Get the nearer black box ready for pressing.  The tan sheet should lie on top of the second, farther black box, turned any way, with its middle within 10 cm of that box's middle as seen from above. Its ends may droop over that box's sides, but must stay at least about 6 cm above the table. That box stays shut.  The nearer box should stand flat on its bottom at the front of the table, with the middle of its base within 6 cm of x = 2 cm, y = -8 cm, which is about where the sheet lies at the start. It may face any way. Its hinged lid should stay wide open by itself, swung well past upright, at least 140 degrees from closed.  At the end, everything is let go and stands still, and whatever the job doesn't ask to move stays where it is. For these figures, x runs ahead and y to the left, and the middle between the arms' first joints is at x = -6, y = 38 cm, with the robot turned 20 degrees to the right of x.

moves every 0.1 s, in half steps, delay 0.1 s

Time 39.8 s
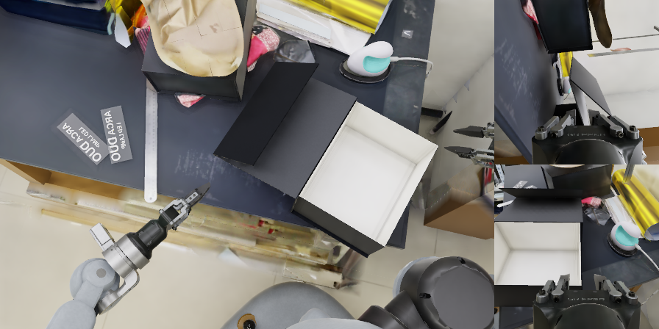C573 R602725339438571534549502587040e643668221 L483744318571500570505400495022e406699189

hold
hold
hold
hold
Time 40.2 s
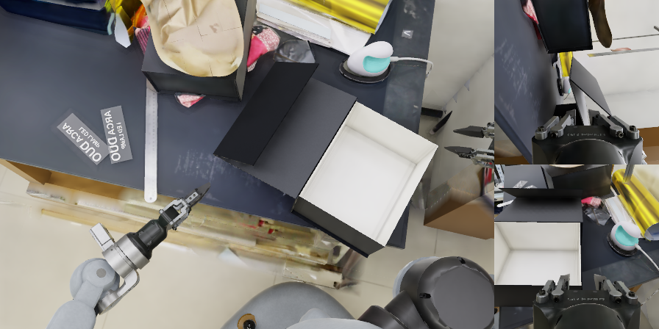C573 R602725339438571534549502587040e643668221 L483744318571500570505400495022e406699189

done
